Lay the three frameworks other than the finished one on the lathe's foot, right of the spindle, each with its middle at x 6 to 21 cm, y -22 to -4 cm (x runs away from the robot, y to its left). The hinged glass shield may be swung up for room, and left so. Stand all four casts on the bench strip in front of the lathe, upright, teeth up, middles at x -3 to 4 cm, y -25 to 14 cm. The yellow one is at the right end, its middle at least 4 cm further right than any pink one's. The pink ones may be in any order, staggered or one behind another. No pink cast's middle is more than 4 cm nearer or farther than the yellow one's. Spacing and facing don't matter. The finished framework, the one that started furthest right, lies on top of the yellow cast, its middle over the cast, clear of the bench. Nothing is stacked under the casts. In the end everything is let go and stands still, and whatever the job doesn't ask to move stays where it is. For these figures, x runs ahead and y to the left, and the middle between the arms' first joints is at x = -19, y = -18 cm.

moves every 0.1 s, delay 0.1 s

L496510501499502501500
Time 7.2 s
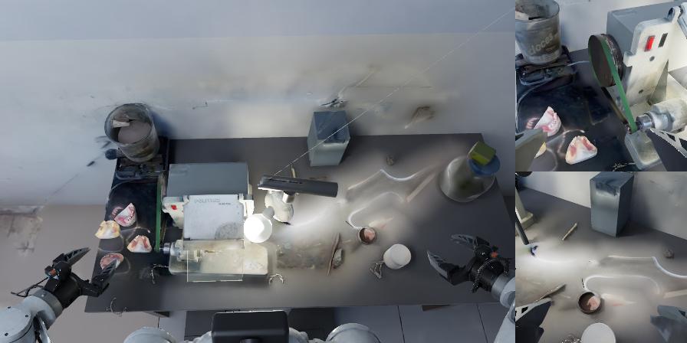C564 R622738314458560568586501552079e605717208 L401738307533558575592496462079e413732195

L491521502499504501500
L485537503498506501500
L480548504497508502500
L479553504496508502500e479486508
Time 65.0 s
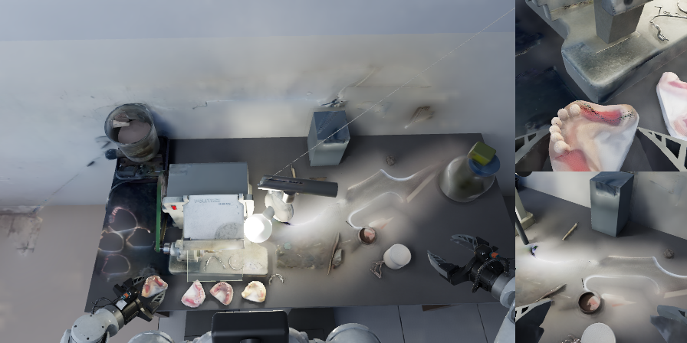C564 R622738314458560568586501552079e605717208 L424798296544567561581501441062e410718188

L514517492498497500490
L509518500498499501490e508514502
L504514504e505515504
L503509504499500500490
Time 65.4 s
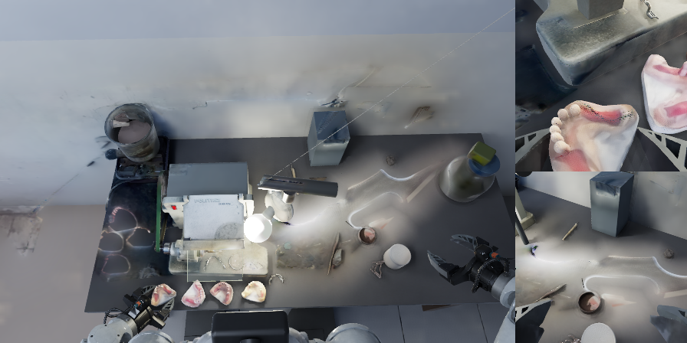C564 R622738314458560568586501552079e605717208 L428805292540569560583500445062e415719185

L501505502
L501501502
hold
hold
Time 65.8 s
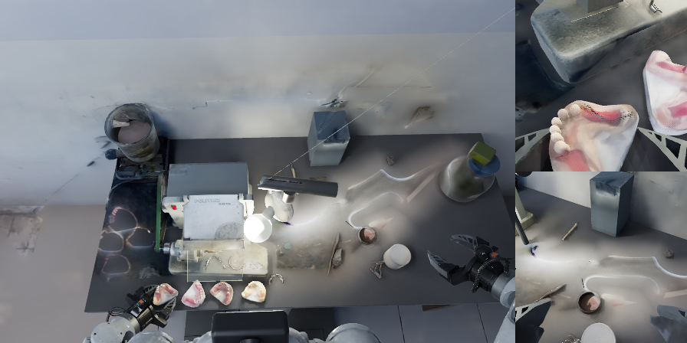C564 R622738314458560568586501552079e605717208 L429807293540570560583500445062e416721186

hold
L500505501
L500512501
L500510500
L501505500
L500502501501500500514
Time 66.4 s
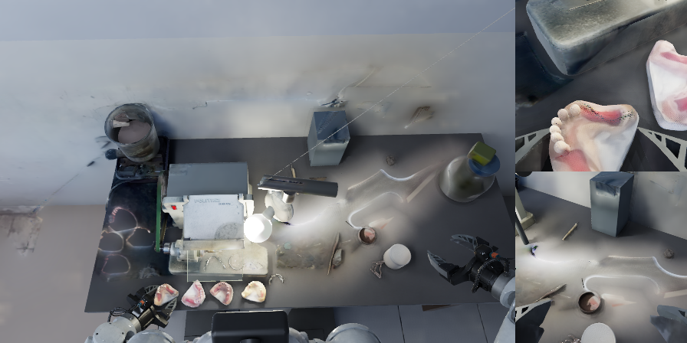C564 R622738314458560568586501552079e605717208 L429810293540570560583500445062e415723187

L500501500500500500513
L500501500500500500511
hold
hold
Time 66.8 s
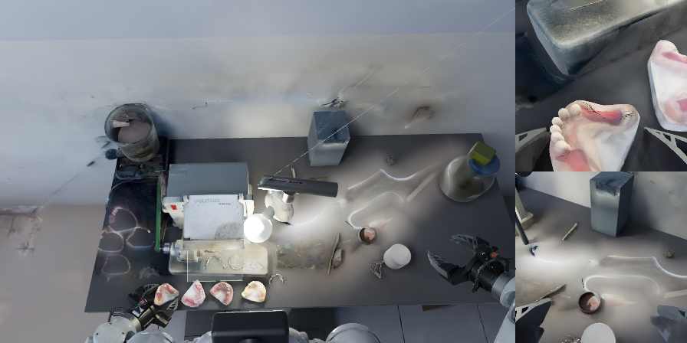C564 R622738314458560568586501552079e605718208 L429811293540569560583500445074e415723187

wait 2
R489507498 L499488497
R479513496500499500500 L497475495501500499500
R463523492500498500490 L489464491505500497500
R453530491500498500490 L482460487508500495500
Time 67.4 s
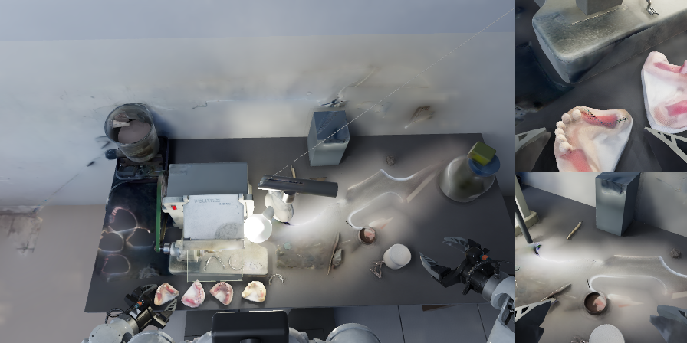C564 R616742313457560568585501552077e602719205 L428804292541567561583500444074e416720185

R447533490500497500488e472506475 L471469489507499496500e516492488
R447532490500497500492e472504477 L465477493505499497500e512503495
R446533487498497500490 L469484498504498498500
R447533488499497500493 L476488499503499500500
